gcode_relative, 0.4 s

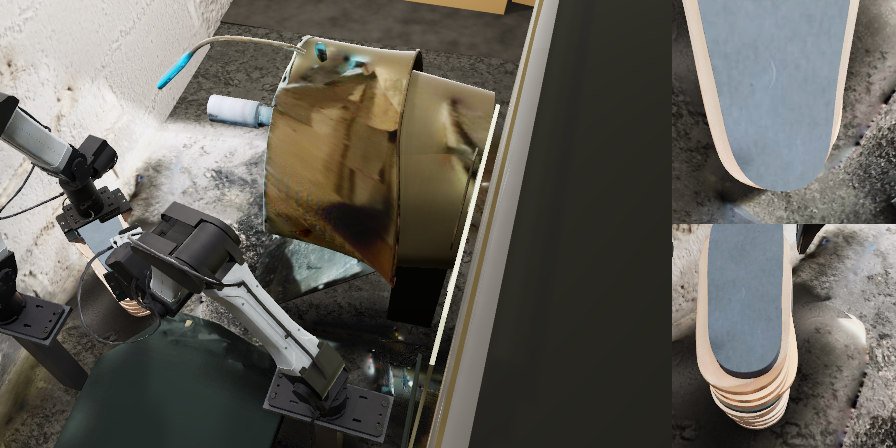R 193 155 322, 55 61 -57, 75 -66 2, 97. L 265 291 291, 6 5 -100, 78 -62 2, 97. Camera -325 -416 1410, 55 16 -82, 28 -96 0

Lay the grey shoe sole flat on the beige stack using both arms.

T1 G91 G1 X-0.1 Y0.3 Z-0.2 A0.0 B0.0 C0.0 S98.2
T2 G91 G1 X-0.7 Y-0.5 Z5.7 A0.3 B-0.1 C0.0 S97.8
